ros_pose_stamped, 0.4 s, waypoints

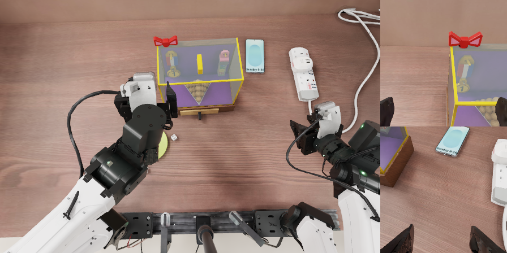R 273 -277 149, 77 24 -58, 29 -96 -1, 45. L 327 130 268, 94 4 -34, 4 -100 1, 86. Camera 63 33 785, 30 0 -95, -1 -100 -1
right_pose: {position: {x: 0.2729, y: -0.2771, z: 0.1494}, orientation: {x: -0.880, y: -0.127, z: -0.451, w: 0.073}}
right_gripper: {position: 0.0445}
left_pose: {position: {x: 0.3273, y: 0.1302, z: 0.2676}, orientation: {x: -0.819, y: -0.019, z: -0.574, w: 0.009}}
left_gripper: {position: 0.0865}

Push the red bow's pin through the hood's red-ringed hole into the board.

right_pose: {position: {x: 0.2729, y: -0.2771, z: 0.1494}, orientation: {x: -0.880, y: -0.128, z: -0.451, w: 0.074}}
right_gripper: {position: 0.0450}
left_pose: {position: {x: 0.2959, y: 0.1429, z: 0.2661}, orientation: {x: -0.822, y: -0.020, z: -0.569, w: 0.017}}
left_gripper: {position: 0.0877}
